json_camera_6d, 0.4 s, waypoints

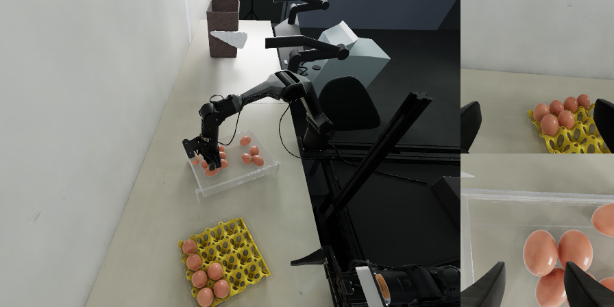R -80 34 824, -8 68 73, -41 -69 60, 48. L 148 279 437, -99 11 7, -4 -78 62, 98. Camera 736, 0 -67 -75
{"right": {"position": [-0.080, 0.034, 0.824], "rotation": [-0.907, 0.255, -0.336, -0.414, -0.686, 0.598], "gripper": 0.048}, "left": {"position": [0.148, 0.279, 0.437], "rotation": [-0.120, -0.616, -0.778, -0.041, -0.780, 0.624], "gripper": 0.098}}

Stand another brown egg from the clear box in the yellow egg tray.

{"right": {"position": [-0.076, 0.074, 0.875], "rotation": [-0.911, 0.307, -0.275, -0.409, -0.743, 0.530], "gripper": 0.048}, "left": {"position": [0.148, 0.279, 0.437], "rotation": [-0.120, -0.615, -0.779, -0.040, -0.781, 0.623], "gripper": 0.098}}
